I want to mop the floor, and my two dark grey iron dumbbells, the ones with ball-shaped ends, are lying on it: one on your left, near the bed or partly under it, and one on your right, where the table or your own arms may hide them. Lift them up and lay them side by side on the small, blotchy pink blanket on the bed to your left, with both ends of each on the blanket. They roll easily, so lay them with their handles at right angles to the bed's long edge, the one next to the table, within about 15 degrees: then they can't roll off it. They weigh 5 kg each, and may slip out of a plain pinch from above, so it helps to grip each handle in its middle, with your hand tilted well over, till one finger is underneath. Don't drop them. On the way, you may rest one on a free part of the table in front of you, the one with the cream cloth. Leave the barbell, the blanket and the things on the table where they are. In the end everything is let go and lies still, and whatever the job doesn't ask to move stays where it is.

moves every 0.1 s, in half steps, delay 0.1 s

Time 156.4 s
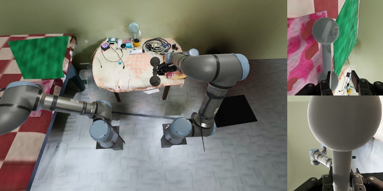C561 R517694410403506475506600499032 L249700370522545587499411546045

R458496532502492500490
R458496532502492500490
R456498533502492500490
R456500533502492500490
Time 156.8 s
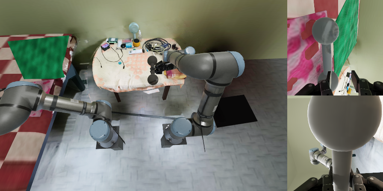C561 R512694413404506471506600499032 L249700370522545587499411546045

R456500533502494500490
R456502533502494500490
R456502533500494500490
R458502534502494500490
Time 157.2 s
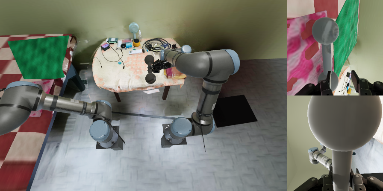C561 R507695416405506468506600500032 L249700370522545587499411546045

R458502534502494500490
R458504534502494500490
R458506534502494502490
R458506534502492502490
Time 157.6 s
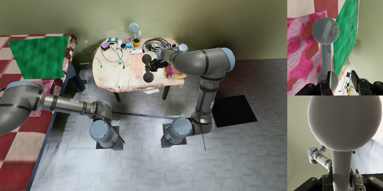C561 R503696419406506465506600500032 L249700370522545587499411546045

R458508534502492502490
R458508534502492500490
R458508532500494500490
R461508530500494500490
